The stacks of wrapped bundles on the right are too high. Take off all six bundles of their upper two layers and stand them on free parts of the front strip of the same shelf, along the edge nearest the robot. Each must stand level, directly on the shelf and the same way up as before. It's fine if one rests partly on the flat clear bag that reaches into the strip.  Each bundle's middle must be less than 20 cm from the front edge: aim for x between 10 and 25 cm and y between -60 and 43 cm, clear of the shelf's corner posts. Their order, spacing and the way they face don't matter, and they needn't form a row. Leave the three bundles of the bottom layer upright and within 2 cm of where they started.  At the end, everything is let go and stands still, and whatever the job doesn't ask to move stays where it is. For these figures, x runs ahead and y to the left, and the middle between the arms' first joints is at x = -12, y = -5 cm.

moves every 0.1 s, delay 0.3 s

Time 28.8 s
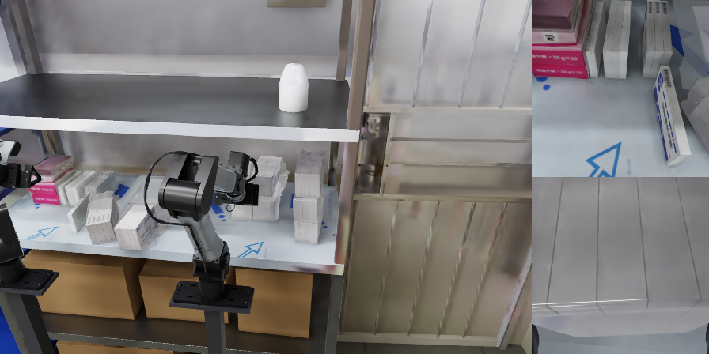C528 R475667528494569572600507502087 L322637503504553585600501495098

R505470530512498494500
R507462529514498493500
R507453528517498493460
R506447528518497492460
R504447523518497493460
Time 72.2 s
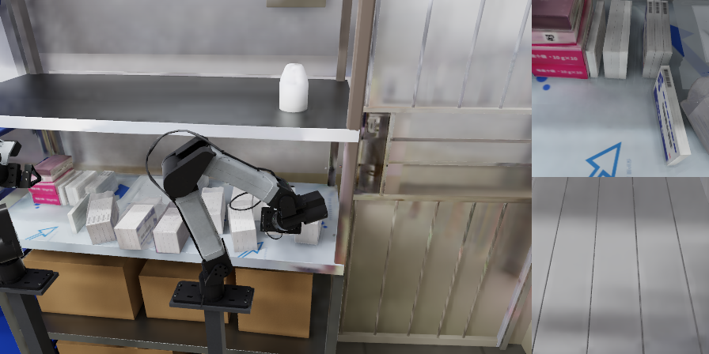C528 R508664492485560578599512510066 L322637503504553585600501495098

R491535512504496502490
R489527510504498506490
R488516506503499509490
R488508505503499510490
R488503504503499510490
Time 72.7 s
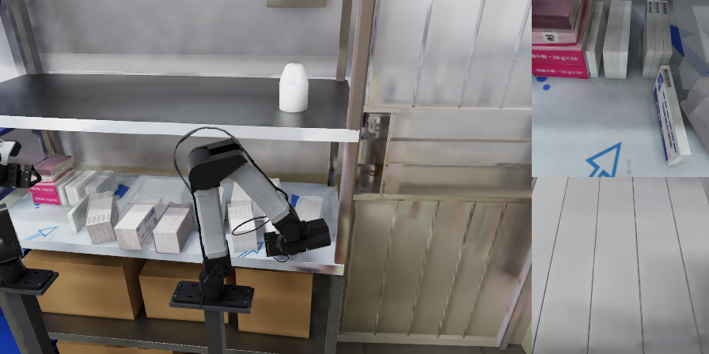C528 R510680492489560579598494518066 L322637503504553585600501495098

R488503504502499509490
R488502504502499509490
R489502504502499509490
R491502504502499507490
R493500503502500505490
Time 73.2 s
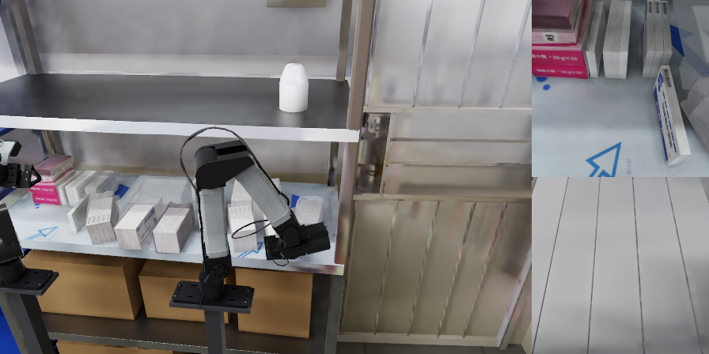C528 R510682492488559580598496518066 L322637503504553585600501495098

R496499502501500503490
R497499501
hold
hold
hold
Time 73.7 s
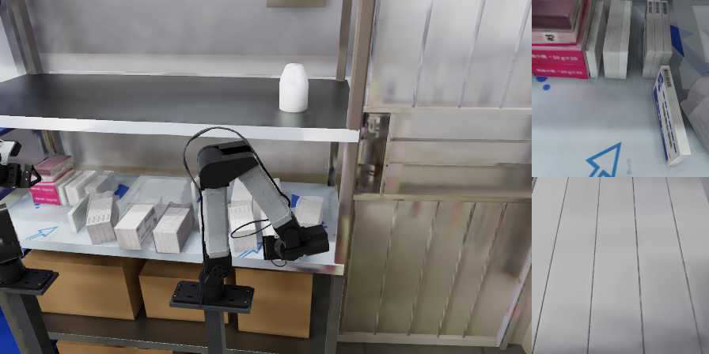C528 R508682493484558580598502519066 L322637503504553585600501495098

hold
hold
R503498501501500498531
R507496501501500497531
R510488492500501496525
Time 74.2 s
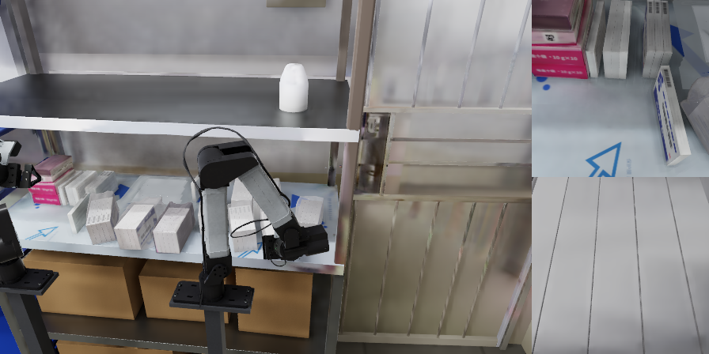C528 R508682493484557580598502519066 L322637503504553585600501495098

R515484482497501494500
R520473476496500489500
R522465474496499485500
R517458477495498485500
R514455479494497486500
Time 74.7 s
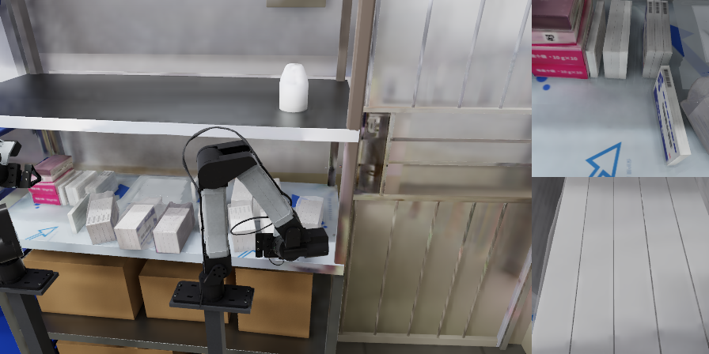C528 R507677490481554582598510517095 L322637503504553585600501495098

R511457478494496489500
R509462475493496491500
R508480480493496490500
R509494486493496489500
R505503489493496491500
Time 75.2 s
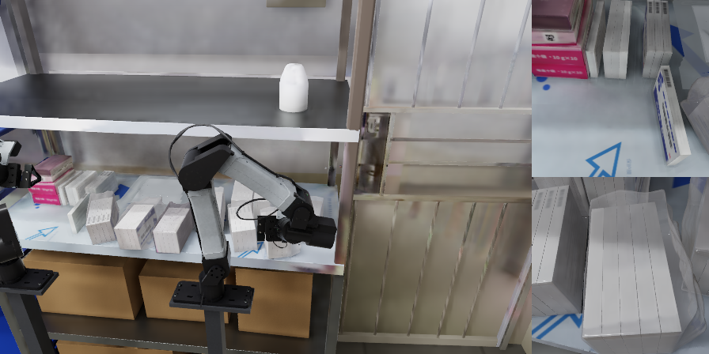C528 R509655483481553583598510517095 L322637503504553585600501495098

R505503490493497493500
R505503490493498494500
R505503490493498494500
R503504492494499496500
R501503494495499497500
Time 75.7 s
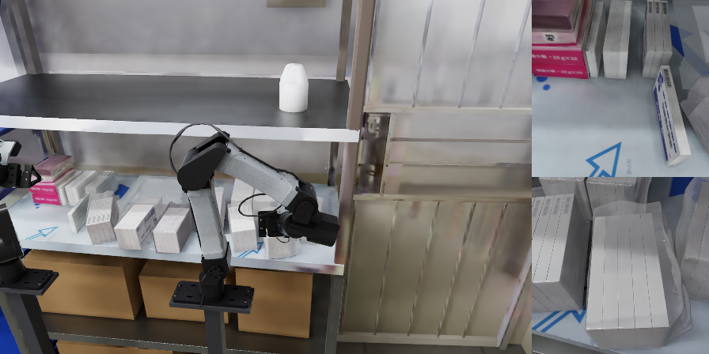C528 R509654482482555582598505519095 L322637503504553585600501495098

R501502497497499498500
R501501498
hold
hold
hold
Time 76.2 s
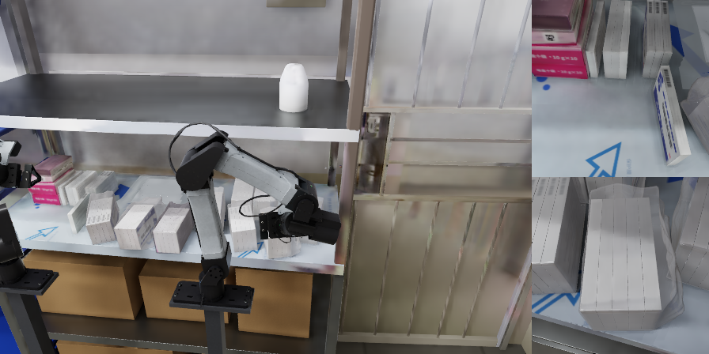C528 R510655480483560578598502520095 L322637503504553585600501495098

hold
hold
hold
hold
hold
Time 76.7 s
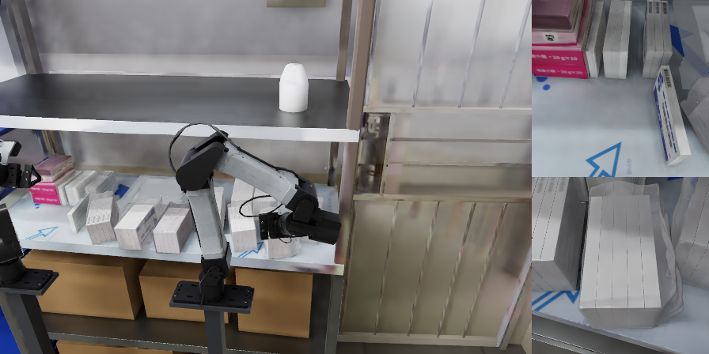C528 R510655480483560578598502520095 L322637503504553585600501495098

hold
hold
hold
hold
hold
